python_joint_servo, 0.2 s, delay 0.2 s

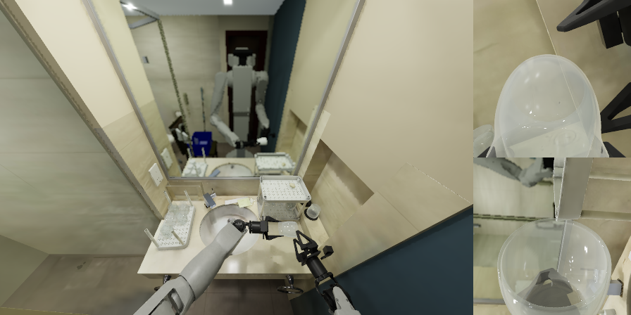R joints 34 -4 -6 110 -87 -21 15, 415 -220 300, 95 31 -3, -1 -8 -100, 89. L joints 17 16 -46 -72 16 -36 54, 461 -155 289, -10 -99 8, -94 6 -35, 59. Torso joints -47. Base. Camera 153 61 983, 79 1 -61, 0 -100 0
right.servo_j([0.598, -0.074, -0.111, 1.926, -1.523, -0.371, 0.254])
right.gripper.move(0.089)
left.servo_j([0.294, 0.280, -0.809, -1.257, 0.275, -0.624, 0.945])
left.gripper.move(0.059)
torso.move(-0.047)
base.move(0.000, 0.000, 0.000)

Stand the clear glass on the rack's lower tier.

right.servo_j([0.502, -0.067, -0.084, 1.872, -1.515, -0.368, 0.207])
right.gripper.move(0.090)
left.gripper.move(0.046)
